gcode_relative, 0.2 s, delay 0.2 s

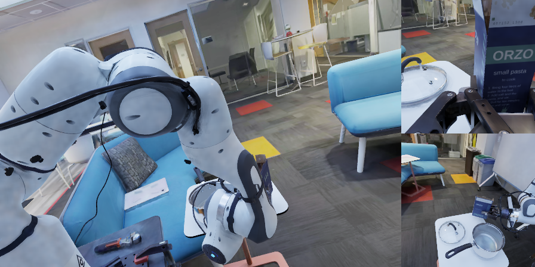R 577 228 103, 73 67 -14, 68 -74 -2, 44. Camera 312 -456 624, 16 93 -32, 92 -25 -28

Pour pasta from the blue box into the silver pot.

G91 G1 X0.0 Y0.0 Z0.0 A0.0 B0.0 C0.0 S43.9
